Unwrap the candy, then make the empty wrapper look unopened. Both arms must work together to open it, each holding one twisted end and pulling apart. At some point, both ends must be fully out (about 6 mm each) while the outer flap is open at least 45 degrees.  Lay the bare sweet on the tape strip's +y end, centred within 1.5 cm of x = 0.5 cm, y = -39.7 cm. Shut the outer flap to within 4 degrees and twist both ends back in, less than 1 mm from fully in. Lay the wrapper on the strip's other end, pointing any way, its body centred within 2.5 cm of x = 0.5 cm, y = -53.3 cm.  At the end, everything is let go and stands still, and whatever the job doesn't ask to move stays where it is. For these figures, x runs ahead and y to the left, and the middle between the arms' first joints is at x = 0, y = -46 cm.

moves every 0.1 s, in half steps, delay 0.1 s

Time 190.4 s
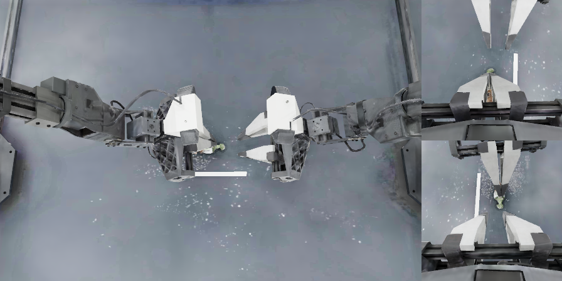C573 R512688304420560499499499600026 L497691306573568508511500401000

L502492501
L504492499
L502492501
L502492501
L502494501
L502492501
L502494501
L502494501
L502494501
L502494501
L501498502
L499504498
L498510499
L496520499
L493524498
L491526497
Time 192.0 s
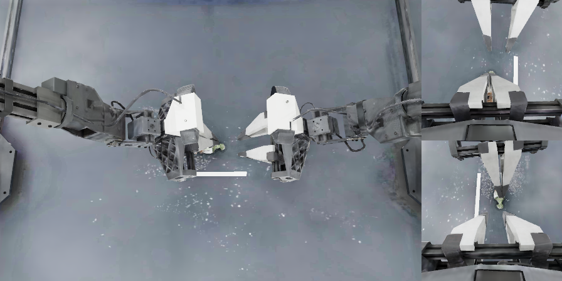C573 R512688304420560499499499600026 L498692306574567508511500401000

L491526497
L491520497499500504514
L491516499499500504508
L491514497499500504505
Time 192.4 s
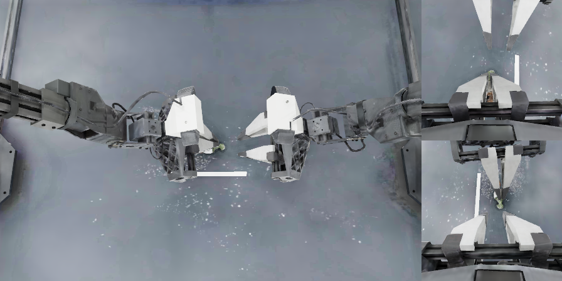C573 R512688304420560499499499600026 L498693306574567508511500401005

L491514497
L491512497
L491512497
L491512497
L491514497499502504505
L491514497501502504505
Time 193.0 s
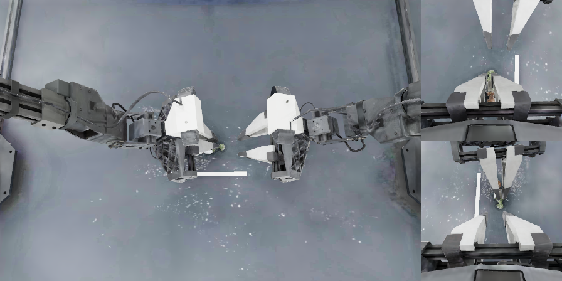C573 R512688304420560499499499600026 L498693306574567508511500401008

L491512499
L491510499
L493510498
L493510498
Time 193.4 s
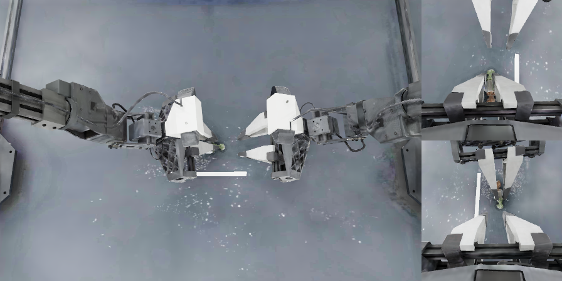C573 R512688304420560499499499600026 L498694306574567508511500401011

L491510499499500502506
L493510498499500502506
L493510498
L491510499
L491510499
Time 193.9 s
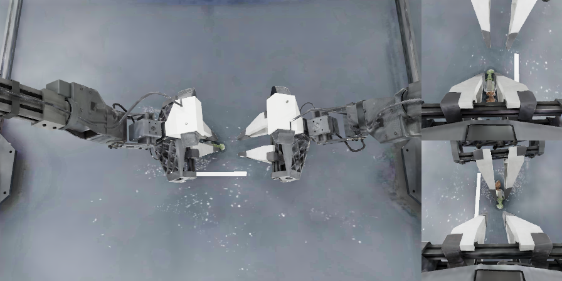C573 R512688304420560499499499600026 L498694306574567508510500401016

L491510499
L491510499
L491510499
L491510499
L491510499
L491510499
L493510498
L491510499
L494508500
L493508498
L494506500
L496506499
L496506499
L496506499
L494506500
L494506500
L494506500
L496506499
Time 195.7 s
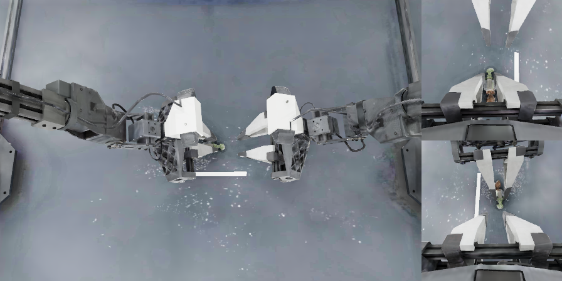C573 R512688304420560499499499600026 L497694306573567507510500401016

L496506499
L498504499
L498504499
L496504501
L498504499
L498504499
L498504499
L498504499
L498504499
L498504499
L498504499
L498504499
L498504499
L496504501
L496498501
L496494499
L496490499
L498484501
L498486501
L500486500
L502484499
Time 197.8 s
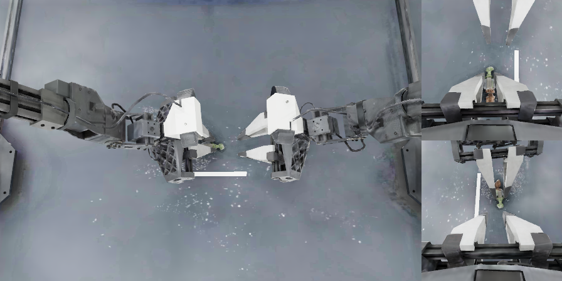C573 R512688304420560499499499600026 L496695306572569507510500401016

L502486501
L502486501
L502486501
L502486499
L502486501
L502486499
L502486499
L502484499
L502486499
L502486499
L502486501
L502486501
L502486501
L504478501
L504470501
L506472500
L506476500
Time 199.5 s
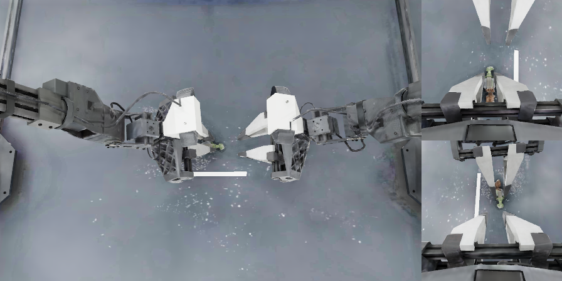C573 R512688304420560499499499600026 L496693306572569507510500401016

L506482500
L506480500
L506482500
L507482502
L506482500
L507482502
L506482500
L506482500
L507482502
L507482502
L506482500
L507482502
L507482502
L506482500
L507482502
L507482502
L506482500
L506482500
L506482500501500496483
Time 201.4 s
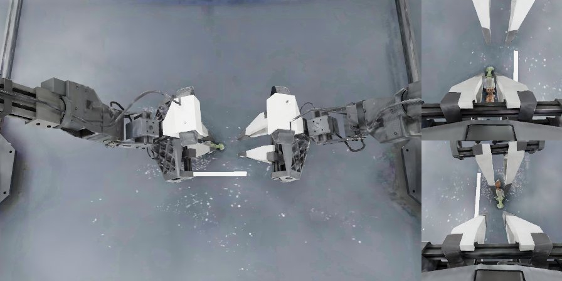C573 R512688304420560499499499600026 L496693306572569507510500401016

L507482502501500496483
L506482500501500496493
L506482500
L506482500
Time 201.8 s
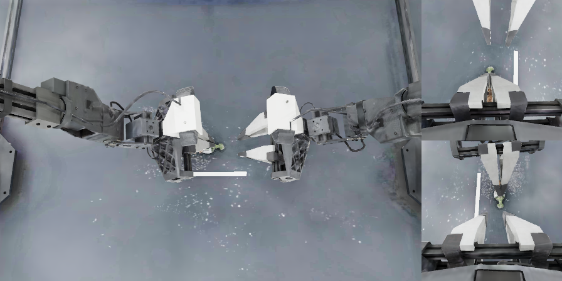C573 R512688304420560499499499600026 L496693306572569507511500401000

L508482500
L506490500
L504500499
hold
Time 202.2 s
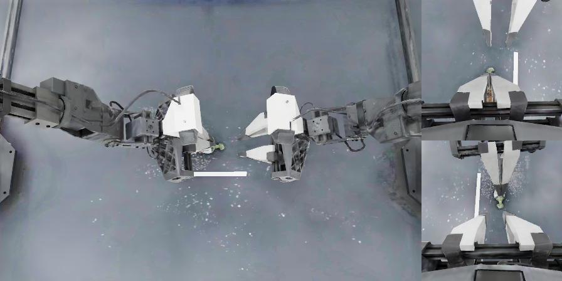C573 R512688304420560499499499600026 L496692306573568508511499401000

L500508500
L498516501
L496518499
L496518499
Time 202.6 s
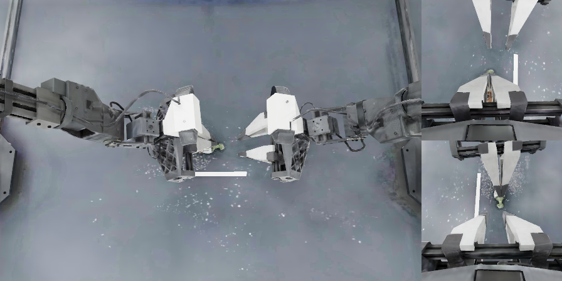C573 R512688304420560499499499600026 L497692306574567508511499401000

L494522500
L494520500
L496516499
L498510501
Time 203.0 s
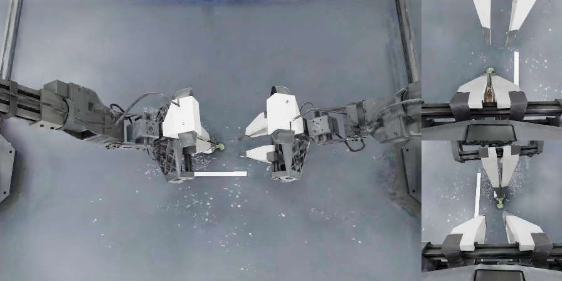C573 R512688304420560499499499600026 L497694306574567508511499401000

L496510499
L496508499
L498508499
L498506499
L496508501
L498508499
L496508499
L496506501
L496508499
L496508501
L496508499
L496510499
L496514499
L496512499
L496512499
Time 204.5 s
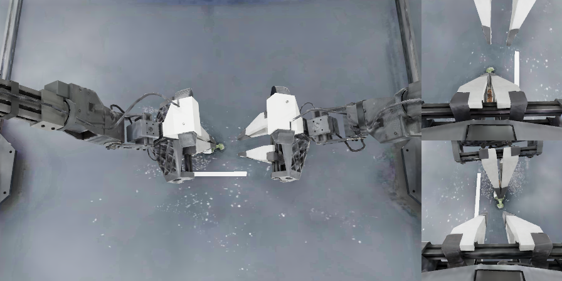C573 R512688304420560499499499600027 L497695306574567508511499401000

L494512502
L494512500
L494510502
L494510500
L494510500
L494510500
L494510500
L494512500
L496508499
L496510499
L494512500
L496510499
L496508499
L494512500
L496508499
L494512500
L496510499
L496508499
L496508499501500502514
L496508499501500502508
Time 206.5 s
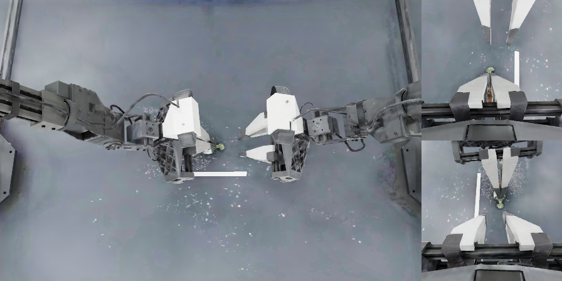C573 R512688304420560499499499600027 L497695306574567508511500401001

L494510500499500502505
L496510499
L496510501
L494510500
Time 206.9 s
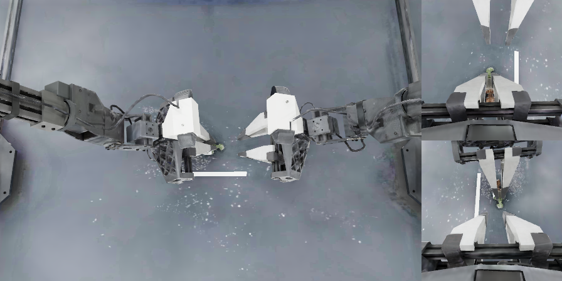C573 R512688304420560499499499600027 L497695306574567507510500401006

L496510499
L496510499501500504505
L494510502499498504505
L496508501
